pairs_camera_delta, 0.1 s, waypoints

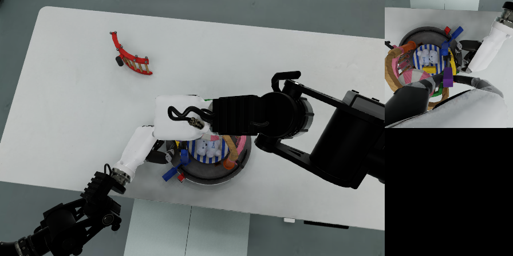R -29 17 598, 0 35 94, -100 -8 3, 12, tips -25 138 199, -32 170 214, -39 127 163, -60 130 156, -82 134 150. L -42 39 775, 90 3 44, -1 -100 8, 0, tips 29 123 188, 30 160 196, 37 127 148, 58 132 142, 80 136 135. Camera 773, -1 -29 -96

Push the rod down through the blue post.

R: position x=+0 y=+3 z=+10 rotation rx=+0.2 ry=+0.1 rz=+0.1 grip=-12 thumb thumb_x=+0 thumb_y=+0 thumb_z=+0 index index_x=+0 index_y=+0 index_z=+0 middle middle_x=+0 middle_y=+0 middle_z=+0 little little_x=+0 little_y=+0 little_z=+0 | L: position x=+0 y=+0 z=-1 rotation rx=+0.0 ry=+0.1 rz=+0.0 thumb thumb_x=+0 thumb_y=-1 thumb_z=+0 index index_x=+0 index_y=+1 index_z=+0 middle middle_x=+0 middle_y=+0 middle_z=+0
